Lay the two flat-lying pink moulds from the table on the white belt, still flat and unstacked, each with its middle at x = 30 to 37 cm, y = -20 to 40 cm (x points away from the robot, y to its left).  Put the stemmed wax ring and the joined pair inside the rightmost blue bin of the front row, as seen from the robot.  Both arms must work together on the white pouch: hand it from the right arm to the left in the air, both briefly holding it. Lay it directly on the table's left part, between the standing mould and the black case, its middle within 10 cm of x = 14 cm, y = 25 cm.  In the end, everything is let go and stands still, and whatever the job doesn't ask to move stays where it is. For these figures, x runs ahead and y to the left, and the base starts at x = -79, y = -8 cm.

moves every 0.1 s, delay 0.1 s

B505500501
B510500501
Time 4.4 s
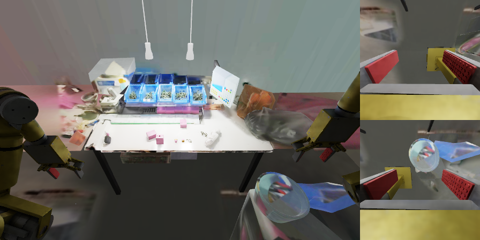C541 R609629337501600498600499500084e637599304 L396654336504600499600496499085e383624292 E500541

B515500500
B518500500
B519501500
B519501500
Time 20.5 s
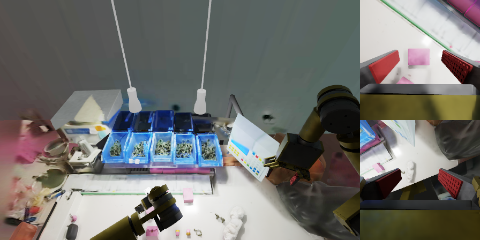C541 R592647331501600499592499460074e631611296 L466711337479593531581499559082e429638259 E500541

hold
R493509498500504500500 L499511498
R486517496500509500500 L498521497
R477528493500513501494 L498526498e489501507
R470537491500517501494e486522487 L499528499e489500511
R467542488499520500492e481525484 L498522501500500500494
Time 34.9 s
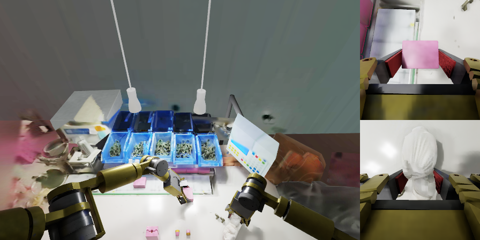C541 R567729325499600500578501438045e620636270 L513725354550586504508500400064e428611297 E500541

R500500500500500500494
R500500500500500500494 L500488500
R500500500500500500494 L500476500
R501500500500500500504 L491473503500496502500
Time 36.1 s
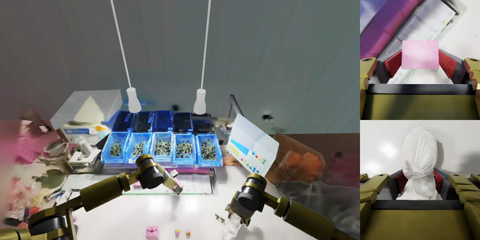C541 R567729325499600500578501438045e620636270 L495712360528593525568499427064e414627286 E500541

L476501507502473501500
L475502507503473500500
L476501508505473499500
L476502507505473498500
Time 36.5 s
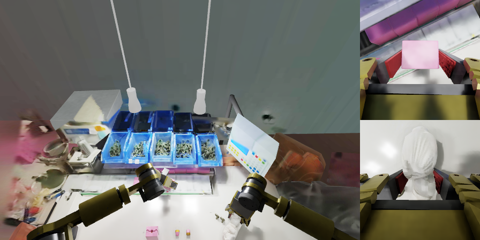C541 R567729325499600500578501438045e620636270 L483712364514591539593502462064e415632279 E500541

L477502508506473497500
L481510510505480498500
L486517513504487498500
L493521513502493499500e499495510
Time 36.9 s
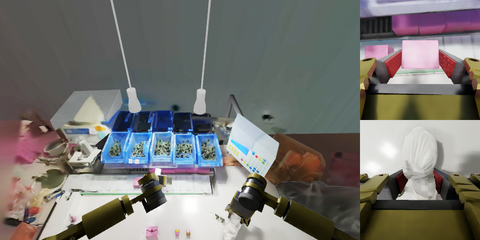C541 R567729325499600500578501438045e620636270 L474715369501587549600500497064e418635273 E500541

L498524512e499491517
L498517509
L498514503
L500507501501500500520
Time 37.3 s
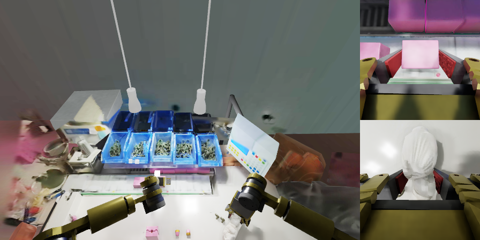C541 R567729325499600500578501438045e620636270 L472725373500587550600500501064e419632277 E500541

L500501500501500500520
L500500500500500500516
L500500500500500500505
hold
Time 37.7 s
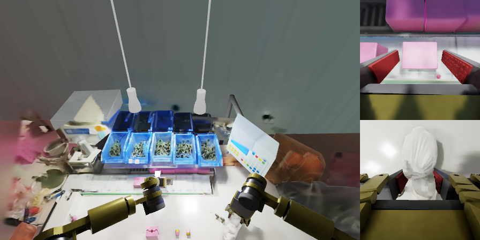C541 R567729325499600500578501438045e620636270 L473726373500586550600500501082e419632277 E500541

hold
R500491500500502500500 L500489495
R500483500500503500500 L500479490
R500473501500505500500 L502468481
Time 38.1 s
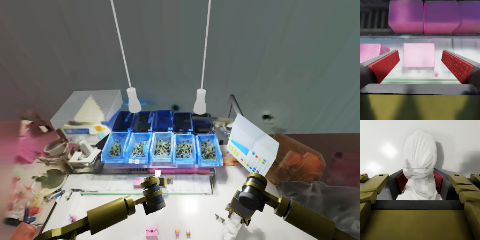C541 R567726325499600500577501437045e620636270 L473722372500586551600500501082e418633275 E500541

R500465501500507500500 L503458475
R500458501501508500500 L509464473499512495500
R500454501501509501500 L513472473498524491500
R498452502500509501500 L511474472501525490500
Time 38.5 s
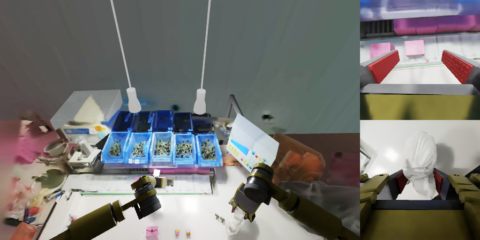C541 R568710325500600500569500428045e619636272 L476706361511587549599495487082e409638269 E500541

R498452502500509500500e485498509 L512474471503525490500
R489454504501510501500e476498512 L512476469504524490500e460505478
R480457505500511501500 L512476470506523490500e464504476
R469467509500511500500 L512477469507522489500
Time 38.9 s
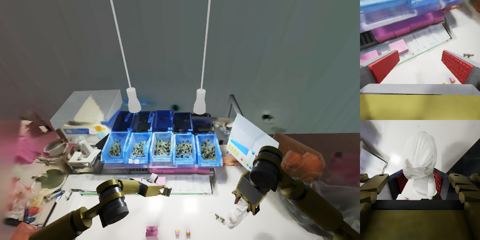C541 R566690325500600500557500418045e612634276 L483694348542580543584483449082e388640262 E500541

R459476513501511501500 L511475471509522489500
R455485512501510501500 L511477472512521489500
R452492512500509500500 L513479473513520488500e463490487
R452495512500508500500 L516487479514519488500e472489494
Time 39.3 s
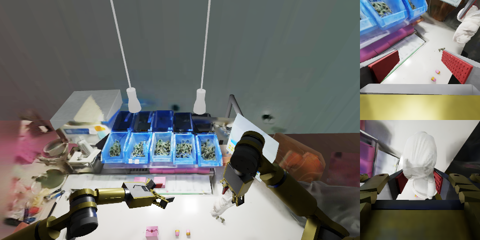C541 R549681330500600500542500409045e596630284 L490683336569563536558481421082e370636258 E500541

R453495512500508501500e474479520 L520492486515517488500
R459495510500508500500e482478521 L522500492514514489500
R468495510500506499500 L523504500514512489500
R475497507500504500500 L519505502511509492500
